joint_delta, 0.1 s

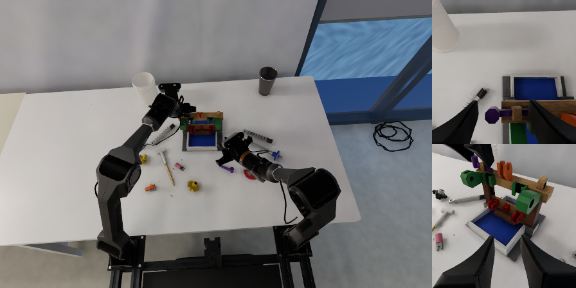R joints 32 96 -33 -13 -33 9, 356 -73 130, 74 53 -42, 58 -81 1, 31. L joints -26 118 -105 13 52 -28, 497 104 164, 52 -3 -85, -5 -100 0, 63. Camera -124 -39 979, 49 0 -87, -5 -100 -3

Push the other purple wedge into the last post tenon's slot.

R558457487451685640499 L494477505501518498502
